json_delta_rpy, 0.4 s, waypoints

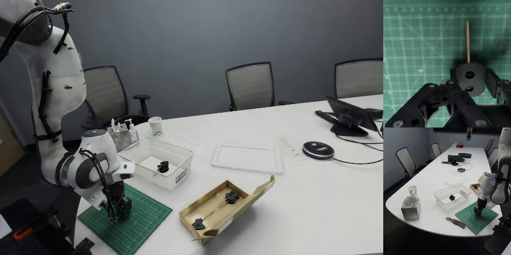R 383 25 29, -1 0 -100, 4 100 0, 41. Camera 125 -531 631, 72 52 -46, 55 -83 -9

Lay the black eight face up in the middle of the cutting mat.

{"arm": {"position": {"x": 12.9, "y": 7.8, "z": -9.0}, "rotation": {"roll": 0.5, "pitch": -0.9, "yaw": 0.1}, "grip": 0.02}}
